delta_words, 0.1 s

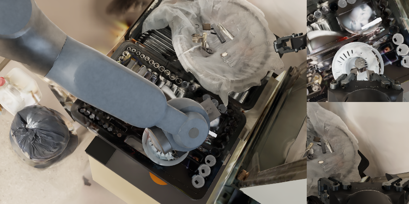R 456 639 417, 24 84 49, 92 -36 17, 103. L 166 837 187, 10 99 9, 55 2 -84, 23. Camera 870, 14 93 34, 99 -15 0

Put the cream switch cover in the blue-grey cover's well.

R right 0 tipaway 0 L left 1 up 9 tipaway 0 close 1
